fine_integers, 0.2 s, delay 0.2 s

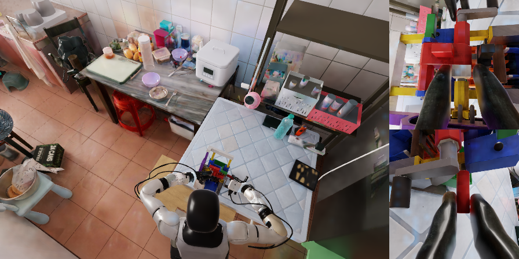R 304 -162 116, 73 49 -47, 66 -33 68, 13. L 301 -31 140, 31 -90 -31, -39 18 -90, 23. Camera -139 36 1199, 57 3 -82, 8 -100 2
30362,-16162,11639,19080,17249,15286,1333,30114,-3116,13957,-8062,23997,-18412,2269

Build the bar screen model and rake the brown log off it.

30368,-16169,11629,19076,17241,15283,0,29987,-3129,13999,-7661,23812,-18563,0
